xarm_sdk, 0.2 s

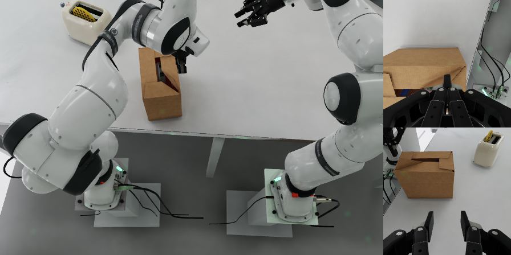R 498 -116 317, -17 80 -58, 98 20 0, 42. L 285 86 278, 0 2 -100, -98 -18 0, 0. Camera -313 19 1129, 41 2 -91, 6 -100 1
right.set_servo_cartesian([497.9, -115.9, 317.2, -179.9, -54.9, 101.6])
right.set_gripper_position(410)
left.set_servo_cartesian([285.3, 86.1, 277.7, -179.9, 1.2, -79.7])
left.set_gripper_position(0)

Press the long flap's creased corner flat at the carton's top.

right.set_servo_cartesian([497.8, -116.0, 317.1, -179.9, -54.9, 101.7])
right.set_gripper_position(412)
left.set_servo_cartesian([291.0, 87.0, 245.1, -179.4, 0.3, -79.8])
left.set_gripper_position(3)
